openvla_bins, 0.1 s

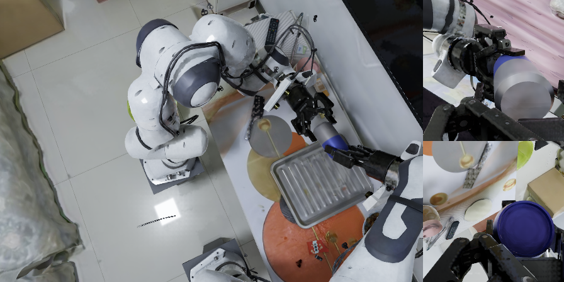R 364 19 822, -54 -33 77, -84 14 -53, 61. L 342 -25 841, 41 81 -43, -36 58 73, 84. Camera 1194, 0 -21 -98

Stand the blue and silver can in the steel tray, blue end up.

128 128 128 128 128 128 174 125 122 131 128 129 128 243
